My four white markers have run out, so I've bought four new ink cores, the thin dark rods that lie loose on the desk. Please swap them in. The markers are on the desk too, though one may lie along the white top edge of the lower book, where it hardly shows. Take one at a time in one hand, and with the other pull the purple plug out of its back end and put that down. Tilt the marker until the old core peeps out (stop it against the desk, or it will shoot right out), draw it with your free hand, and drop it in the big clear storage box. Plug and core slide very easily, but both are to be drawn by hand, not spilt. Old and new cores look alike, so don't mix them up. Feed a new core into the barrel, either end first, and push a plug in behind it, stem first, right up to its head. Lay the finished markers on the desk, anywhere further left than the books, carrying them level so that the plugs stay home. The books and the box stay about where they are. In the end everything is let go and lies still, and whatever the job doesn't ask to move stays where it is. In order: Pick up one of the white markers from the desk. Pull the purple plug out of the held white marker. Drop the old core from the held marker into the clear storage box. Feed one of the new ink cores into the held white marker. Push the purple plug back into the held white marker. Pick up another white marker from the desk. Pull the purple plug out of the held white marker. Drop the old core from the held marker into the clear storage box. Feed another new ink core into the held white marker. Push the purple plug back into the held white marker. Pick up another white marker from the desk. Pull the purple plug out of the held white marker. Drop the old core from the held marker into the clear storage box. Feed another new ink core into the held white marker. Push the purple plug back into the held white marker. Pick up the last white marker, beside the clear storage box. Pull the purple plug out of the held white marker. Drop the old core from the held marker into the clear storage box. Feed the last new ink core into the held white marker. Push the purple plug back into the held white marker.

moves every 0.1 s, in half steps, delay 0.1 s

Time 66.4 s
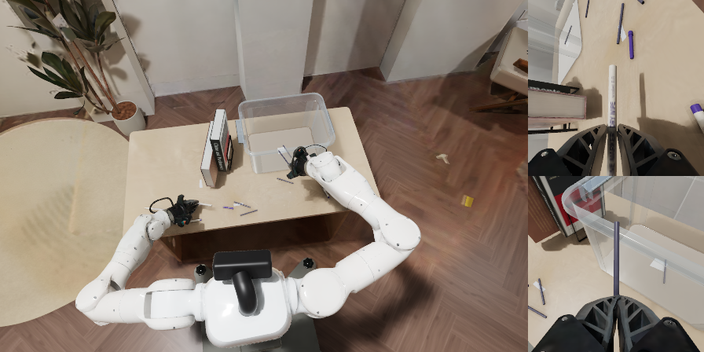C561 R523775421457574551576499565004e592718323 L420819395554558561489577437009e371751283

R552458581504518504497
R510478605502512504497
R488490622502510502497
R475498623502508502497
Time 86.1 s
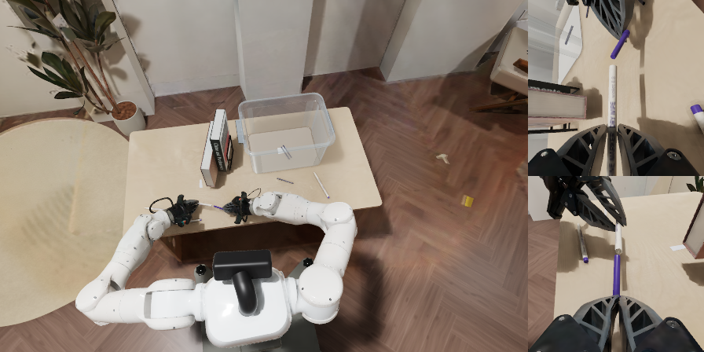C561 R448823388416552514517500599006e559745345 L420819395554558561489576436009e371751283

R494498504
R494498502
R494498502
R494500502
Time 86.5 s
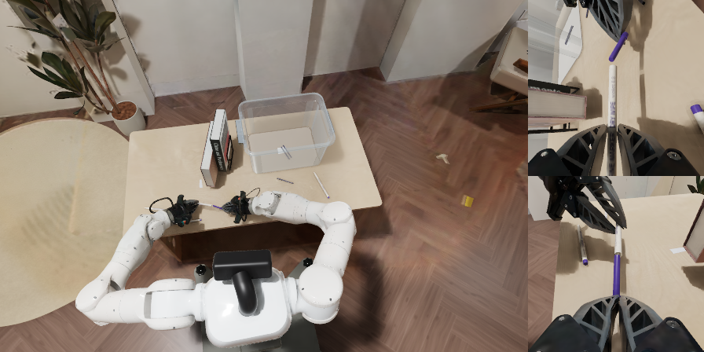C561 R447822389416552514516499599006e558745345 L420819395554558561489576436009e371751283

R492500502
R492500502
R494502502
R496502502
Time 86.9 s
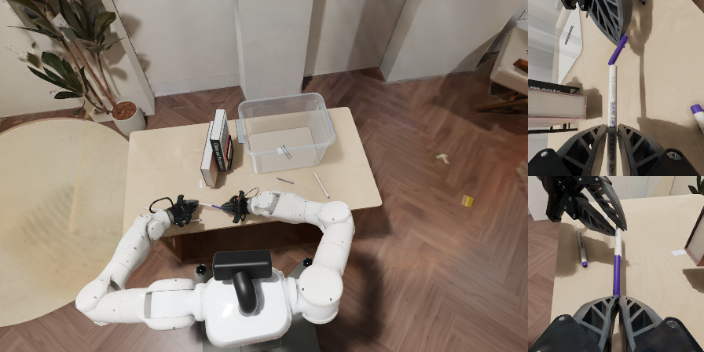C561 R446822389416552514516499599006e557746345 L420819395554558561489576436009e371751283

R496502500
R496504500
R496504500
R496502500498500496494
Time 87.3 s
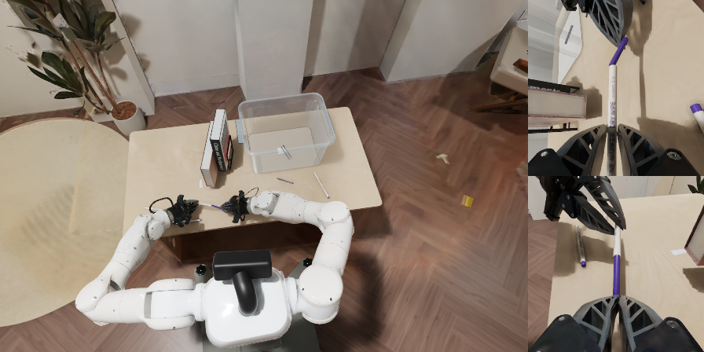C561 R446823389416552514516499599006e556745346 L420819395554558561489576436009e371751283

R498498500498500492494
R498492500499498484494
R498488500497498478494
R498484500495498472494
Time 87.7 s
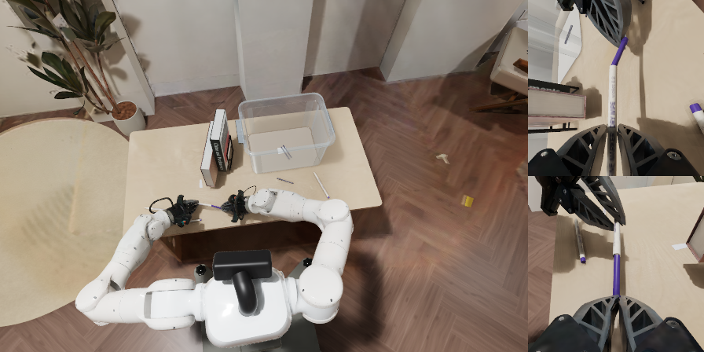C561 R446823389422562513516500599006e555742347 L420819395554558561489576436009e371751283

R498484500496498470494
R496482502497498472494
R494484502497500474494
R494486502497500476494
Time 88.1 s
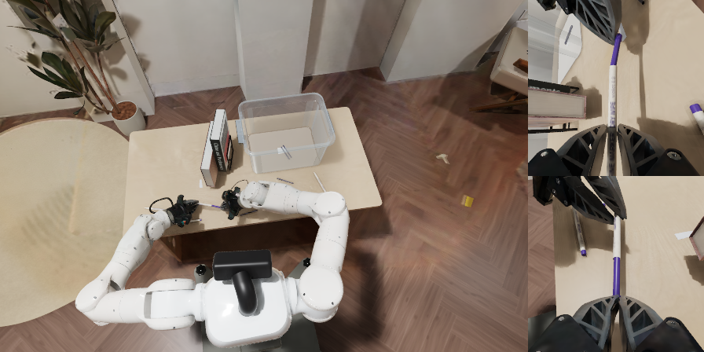C561 R446820389437577510516501599006e550736351 L420819395554558561489576436009e371751283

R492486502497498476494
R492488504499498482494
R492490504501498488494
R498496502
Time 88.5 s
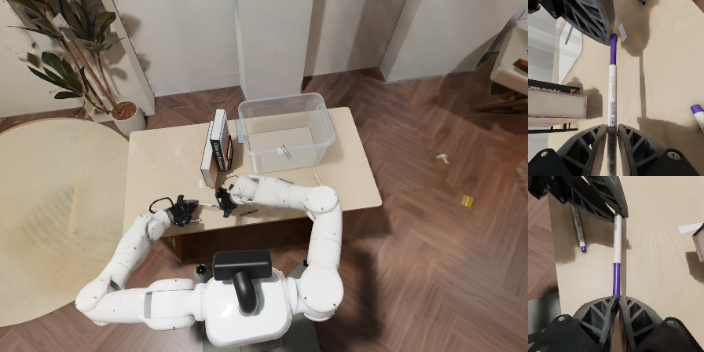C561 R445818389448585508516501599006e544732353 L420819395554558561489576436009e371751283

hold
hold
hold
R490500503
R482500505
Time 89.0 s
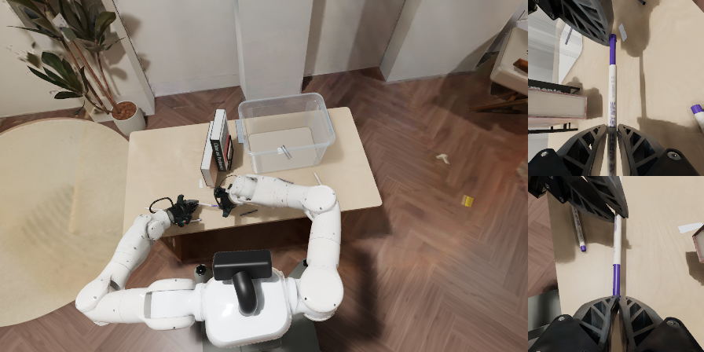C561 R444818389448585508515500599006e543731354 L420819395554558561489577436009e371751283

R472500506
R466500506
R470498504
R480500503
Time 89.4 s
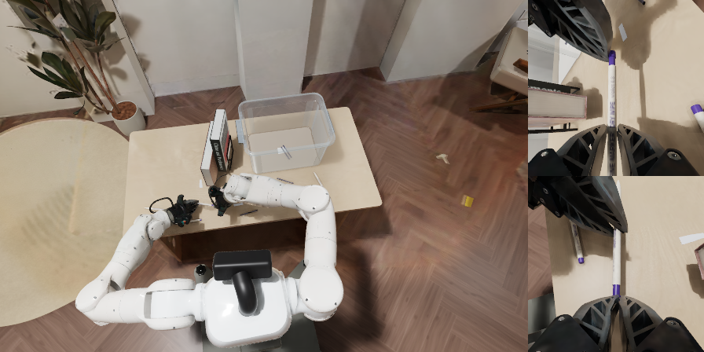C561 R439818391449585508515500599006e538732354 L420819395554558561489576436009e371751283

R488500503
R490500501
R494500502
R496498500
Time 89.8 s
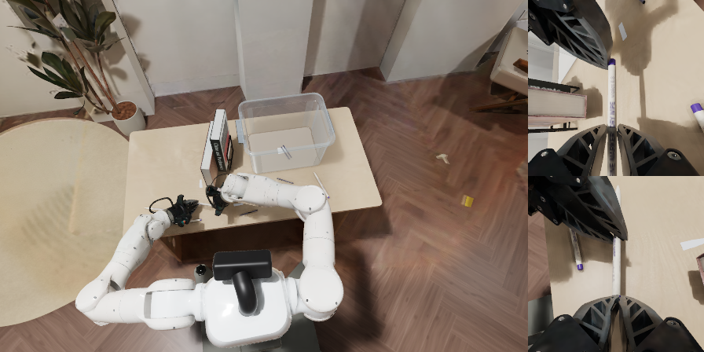C561 R437818391449586508515500599006e535732354 L420819395553558561489576436009e371751283

R496498500500502502520
R496498500500502502520
R496498500500500502515
hold
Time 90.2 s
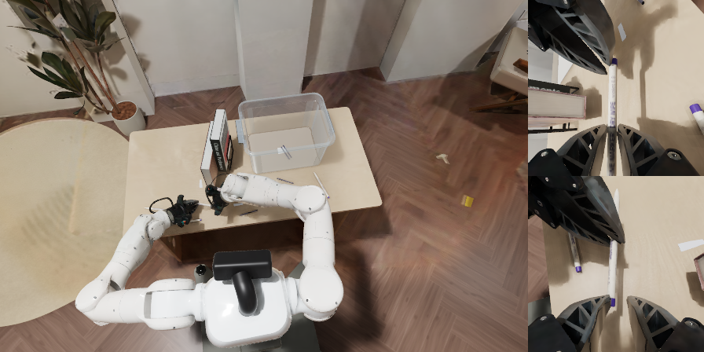C561 R436818391448585508516500599024e535732354 L420819395554558561489576436009e371751283

hold
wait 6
R506500498500500500509 L492500502
R510500497500500500509 L484500503498498502491
R522500497500500498492 L471504510490488501491
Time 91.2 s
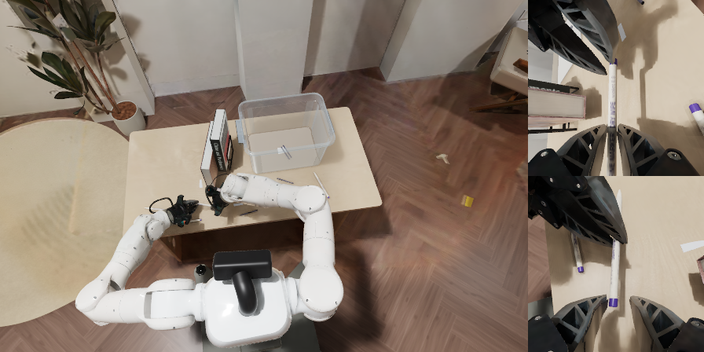C561 R437818390448585508515500599033e536732354 L419819394554559560489576436009e371751283

R530498498500500498488 L461504518484480503491
R536498498500502496492 L461506524476468503491
R538498496 L465508526468458502491
R528498495500502498500 L477506527464456498491
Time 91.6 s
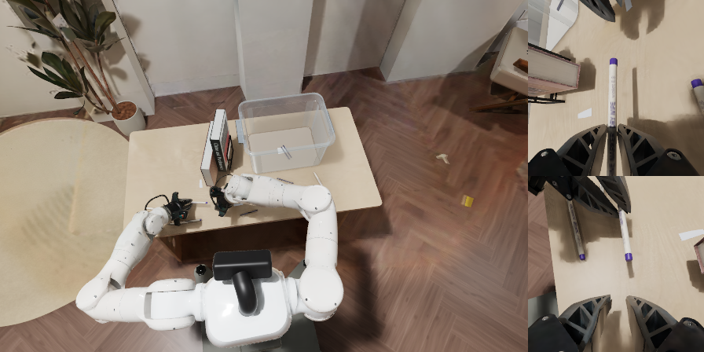C561 R443818389449586508516500599021e540731354 L411823398538572558504562421009e372752286

R520500499500504496500 L478504529464456496491
R510500499 L476504529464456492491
R504498500 L477504527463456488491
R504496502 L476504533465458486491
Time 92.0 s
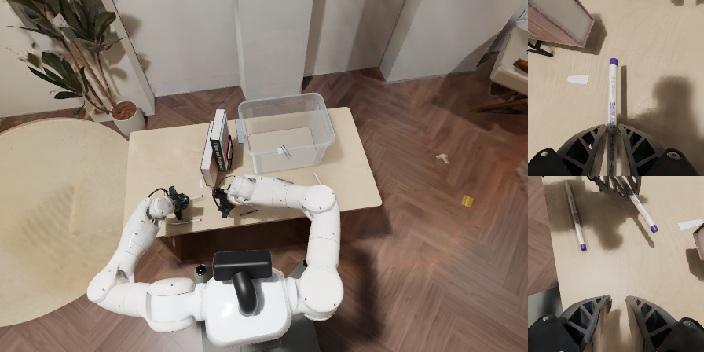C561 R445818389451587509517500599021e543731354 L407825401526584548531540413009e376756294

R504496504 L478502541467460484491
R502498504 L481502555467460480491
L483500565471462480491
L487508559479470485491
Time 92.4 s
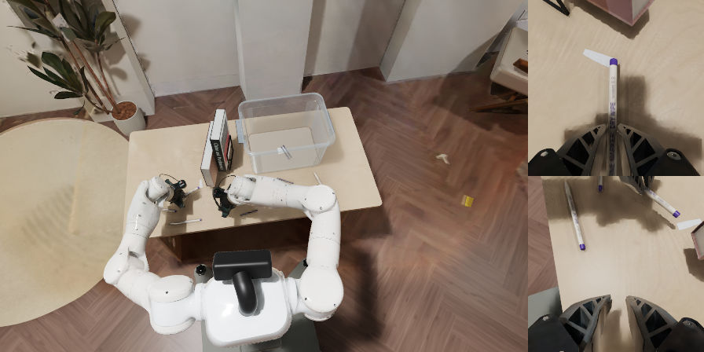C561 R445818389451587509518500598021e543731354 L403827411526592530561509421009e385758311

L487516547485478489491
L493522526490488493491
L493522512496496498491
L496518502
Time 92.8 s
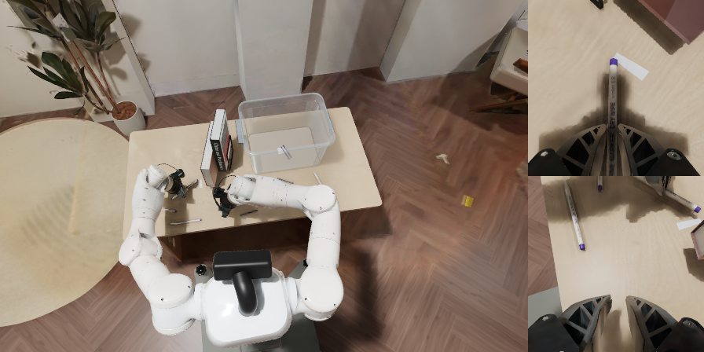C561 R445818389451587509518500598021e543731354 L402831417528592526569499427009e393757322

L498510502
hold
hold
L498500500500500500514
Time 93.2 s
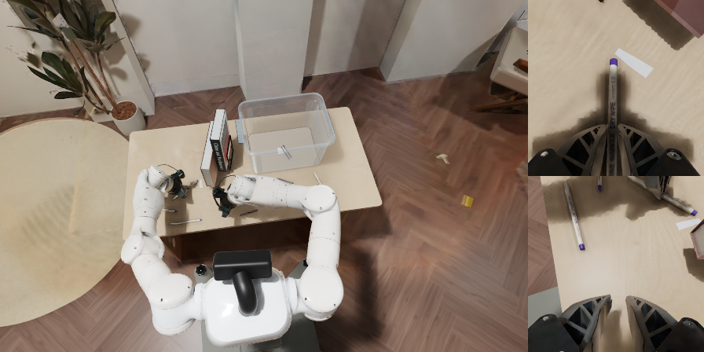C561 R445818389451587509518500598021e543731354 L402832417528592526569499428009e394757323

L498500500500500500511
L498500500500500500508
hold
hold
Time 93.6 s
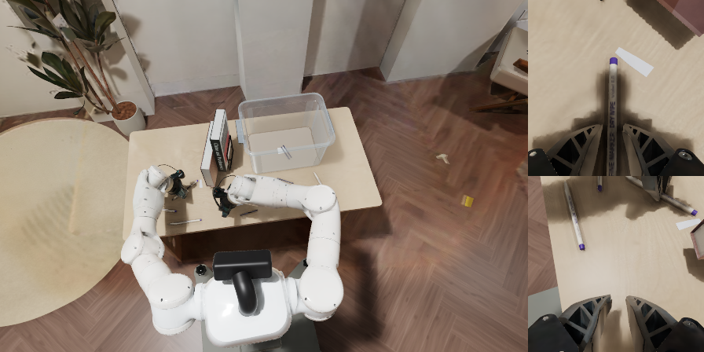C561 R445818389451587509518500598021e543731354 L401833417528592526569499428019e393757323

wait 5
L500490500
L498482500
L489470489500510504500
L479464479500522506500
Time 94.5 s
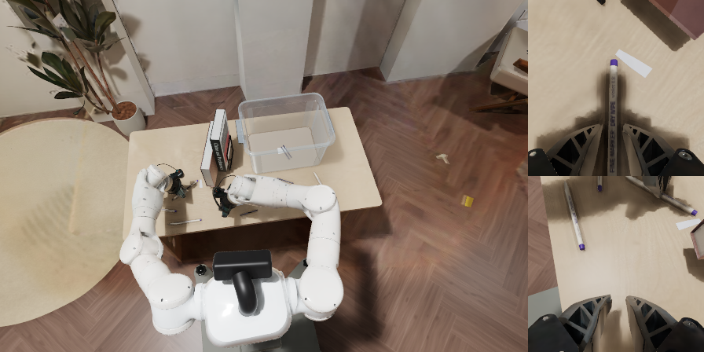C561 R445818389451587509518500598021e543731354 L401829416529593525567499426019e391755323

L458468464499540510500
L445474449497552514500
L433480440497558514500
L433484438497560512500
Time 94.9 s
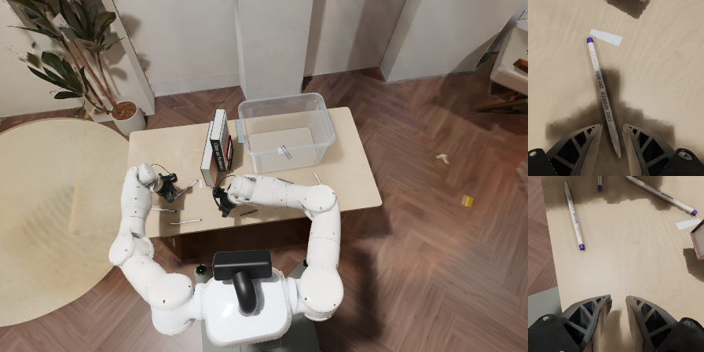C561 R445818389451587509518500598021e543731354 L392824408528595515541502409019e386751321

L431488438495558510500
L435488440496558506500
L448496455496544504500
L460506468496530504500e492478504
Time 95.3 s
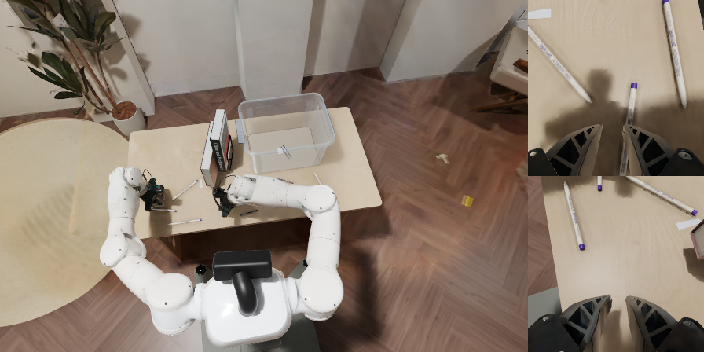C561 R445818389451587509518500598021e543731354 L378822394526597499496501400019e382746319

L483510483498516502500e494480504
L488510491500506502500
L498506498
hold
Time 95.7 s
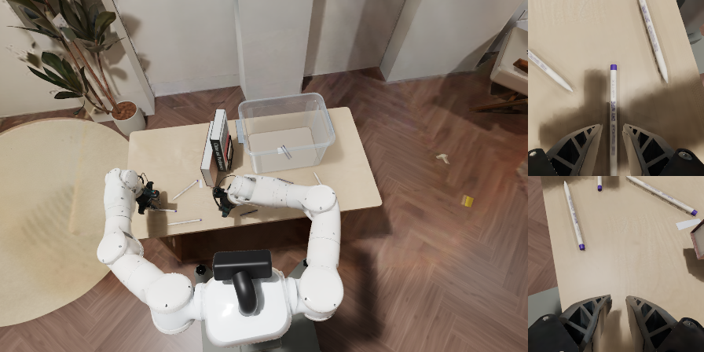C561 R445818389451587509518500598021e543731354 L375823392525597497488500401019e381743320

hold
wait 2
L508510498
L514518499
L520530497498498500500
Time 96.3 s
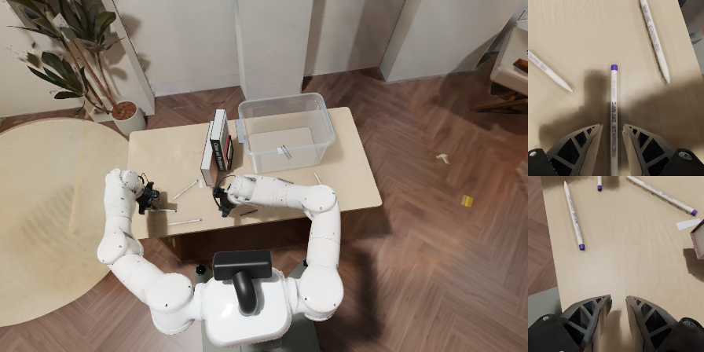C561 R445818389451587509518500598021e543731354 L376824392525597497488500401019e381744319

L526538497
L518536495
L510530497
L502520498e502494506
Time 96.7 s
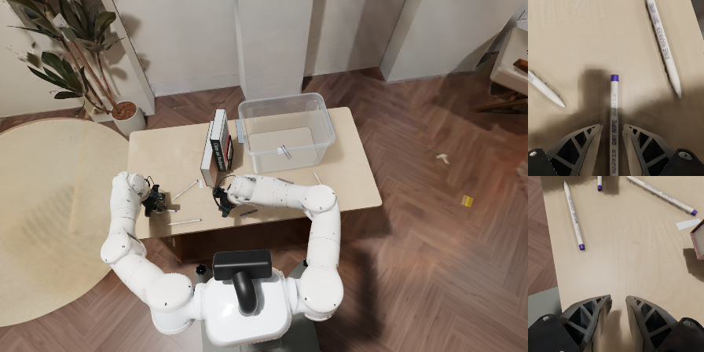C561 R445818389451587509518500598021e543731354 L380831392526597497489500401019e383746320

L500514498e500490506
L492504498
L496502498
L498502498500500500480
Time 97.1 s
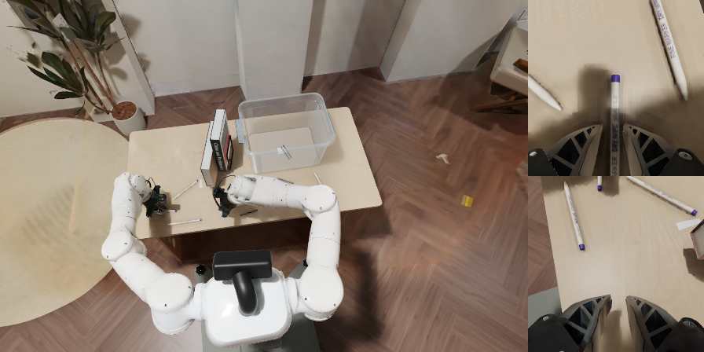C561 R445818389451587509518500598021e543731354 L381833392526597497489500401019e383745321

L498502498500500500480
L500502498500500500491
L500502498500500500491
L500502498498500500491
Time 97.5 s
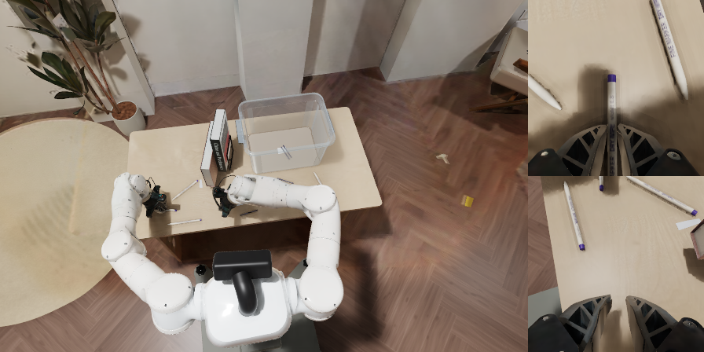C561 R445818389451587509518500598021e543731354 L381833392526597497489500401009e383745321

hold
hold
hold
hold
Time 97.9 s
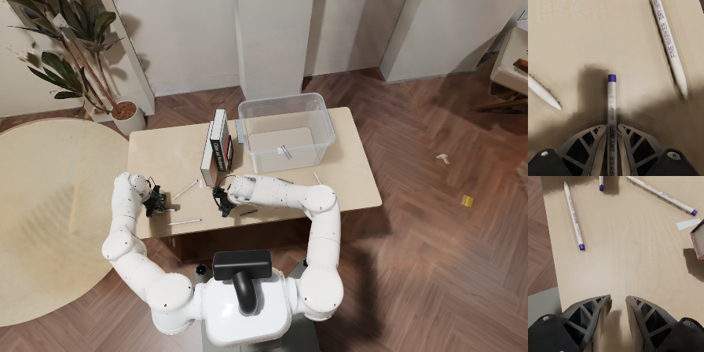C561 R445818389451587509518500598021e543730354 L381833392526596497489500401009e383745321

R510500503 L500492498
R520500505 L500482498
R545500512 L516468503508500500491
R563502517 L536458510516500499491
R579502522 L569464512526504495491
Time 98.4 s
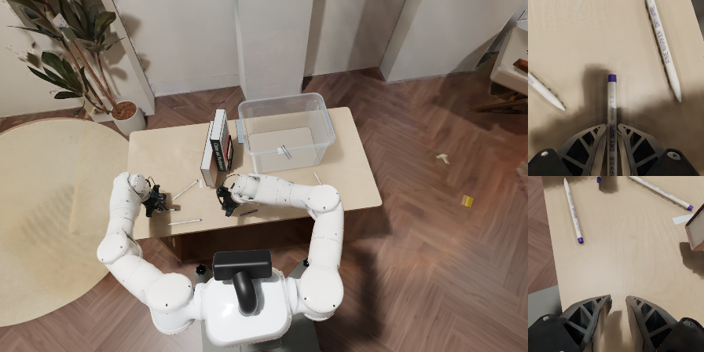C561 R452818391451587509517500598021e548729353 L383828392525597501490504401009e379744315

R587502523 L597472515534506494491
R583502522 L618480510538506494491
R575502522 L628484511542506494491
R551502515 L630488509542508494491
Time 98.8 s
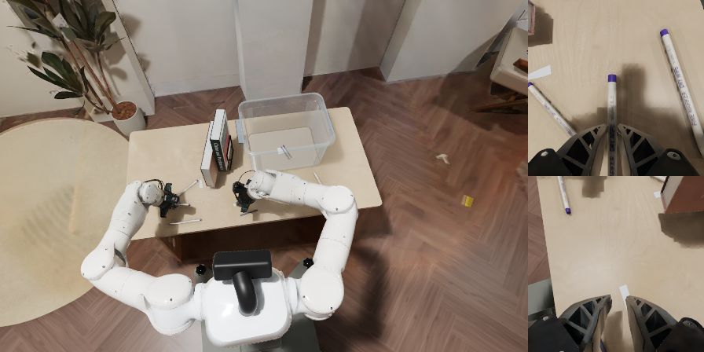C561 R467817395451587509517500599021e557726351 L404823397529591528489533406009e372743304

R536502510 L630488509542508492491
R518502503 L628486509540506492491
R508502500 L626488507540506492491
L626490507538506492491
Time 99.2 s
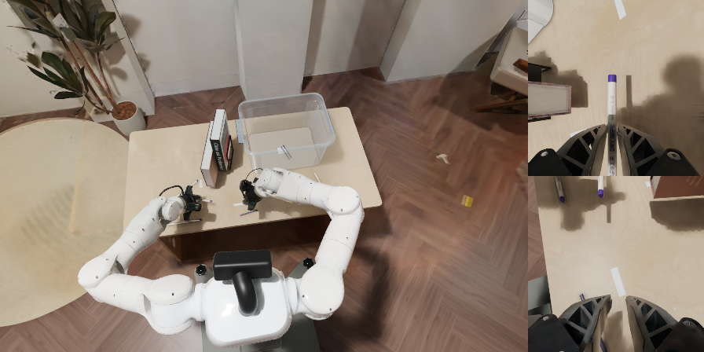C561 R471818396451587509518500598021e560725350 L429820401534577555488561422009e372746299

L622492502534506492491
R504502500 L600492501524504493491
R504502500 L578496498516502495491
L546496500510502499491
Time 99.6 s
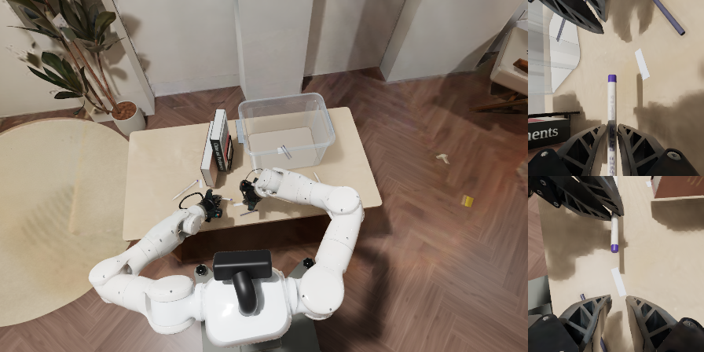C561 R472818396451587509518500598021e560725350 L447819401538564567489575434009e375752300

L528498497
L508496500
L506494502
L502494502
